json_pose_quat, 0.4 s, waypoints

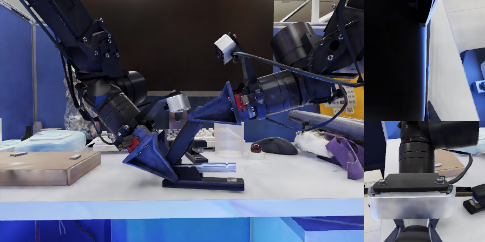R 341 -25 110, 16 95 -27, 98 -17 -1, 27. L 345 12 20, -12 -69 -72, -99 16 0, 30. Camera -32 -5 117, 100 1 -4, 1 -100 0
{"right": {"position": [0.341, -0.025, 0.110], "rotation": [0.393, -0.613, -0.510, -0.459], "gripper": 0.027}, "left": {"position": [0.345, 0.012, 0.020], "rotation": [0.289, 0.600, -0.706, 0.242], "gripper": 0.030}}

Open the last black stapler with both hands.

{"right": {"position": [0.341, -0.024, 0.111], "rotation": [0.392, -0.609, -0.511, -0.462], "gripper": 0.017}, "left": {"position": [0.346, 0.013, 0.021], "rotation": [0.287, 0.599, -0.707, 0.244], "gripper": 0.045}}
